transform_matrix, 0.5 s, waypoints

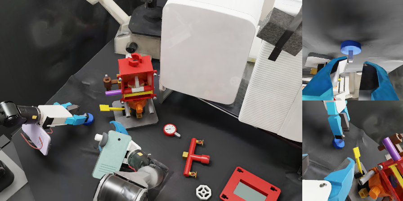R 297 8 93, 33 86 -38, 73 3 68, 76. L 340 167 53, 70 -13 -71, 18 98 -1, 31. Camera -191 -482 1119, 53 34 -78, 54 -84 0
right matrix: -0.602 0.728 0.327 0.297 0.501 0.026 0.865 0.008 0.621 0.685 -0.381 0.093; gripper: 0.076
left matrix: -0.695 0.180 0.696 0.340 0.123 0.984 -0.131 0.167 -0.709 -0.005 -0.706 0.053; gripper: 0.031

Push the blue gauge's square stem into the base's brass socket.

right matrix: -0.604 0.727 0.328 0.297 0.501 0.026 0.865 0.008 0.620 0.686 -0.380 0.093
left matrix: -0.689 0.181 0.702 0.355 0.129 0.984 -0.127 0.164 -0.713 0.003 -0.701 0.033
